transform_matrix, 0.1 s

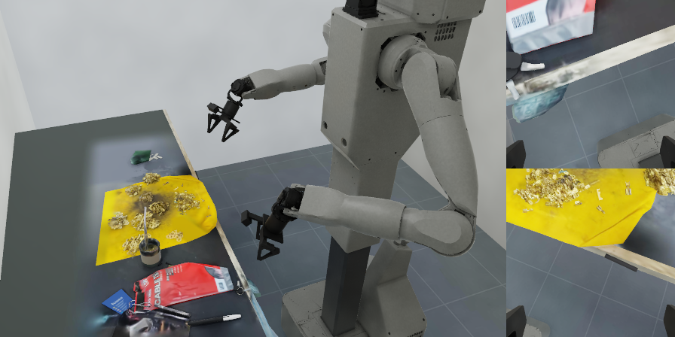R 400 -442 175, 61 21 -76, 32 -95 0, 89. L 466 145 97, 41 -17 -90, -39 -92 0, 89. Base. Camera 909 1132 1138, -32 -76 -57, -92 39 0
right matrix: 0.721 0.320 0.614 0.400 0.242 -0.947 0.210 -0.442 0.649 -0.003 -0.760 0.175; gripper: 0.089
left matrix: 0.824 -0.392 0.409 0.466 -0.353 -0.920 -0.170 0.145 0.443 -0.004 -0.896 0.097; gripper: 0.089
base: 0.000 0.000 0.000

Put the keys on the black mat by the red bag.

right matrix: 0.722 0.320 0.614 0.400 0.241 -0.947 0.211 -0.442 0.649 -0.004 -0.761 0.175
left matrix: 0.824 -0.392 0.409 0.466 -0.353 -0.920 -0.170 0.145 0.443 -0.005 -0.897 0.097
base: 0.009 0.004 0.003
